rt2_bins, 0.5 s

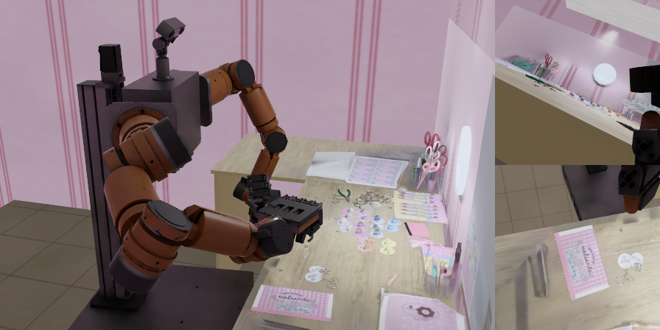R 468 -312 144, -16 20 -97, -87 -49 4, 55, tips -96 -73 150, -107 -129 154, -83 -148 151, -37 -90 43, -19 -109 35. L 431 127 62, 98 -19 -1, -6 -39 92, 0, tips -101 87 135, -84 95 133, -44 81 109, -37 91 42, -18 109 34. Base. Camera 581 -1640 856, -15 93 -34, 99 16 0

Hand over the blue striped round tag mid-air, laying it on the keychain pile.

0 128 146 134 133 125 133 159 128 129 129 127 126 128 127 126 128 128 128 128 128 128 128 126 128 152 129 131 115 255 128 128 128 128 128 128 128 128 128 128 128 128 128 128 128 128 128 128
